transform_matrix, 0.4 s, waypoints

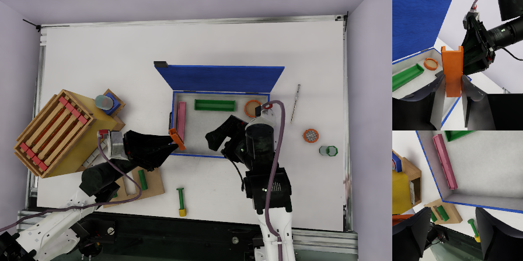R 339 -166 185, 49 46 -74, -29 -71 -64, 65. L 328 -38 243, 54 -82 17, -76 -40 50, 22. Camera 327 -194 896, 5 13 -99, 4 -99 -13
right matrix: 0.823 -0.294 0.486 0.339 -0.527 -0.714 0.461 -0.166 0.211 -0.636 -0.742 0.185; gripper: 0.065
left matrix: 0.344 -0.765 0.545 0.328 0.407 -0.401 -0.820 -0.038 0.846 0.505 0.173 0.243; gripper: 0.022

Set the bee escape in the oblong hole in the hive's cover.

right matrix: 0.850 -0.206 0.485 0.347 -0.328 -0.927 0.181 -0.212 0.413 -0.313 -0.855 0.137; gripper: 0.064
left gripper: 0.000
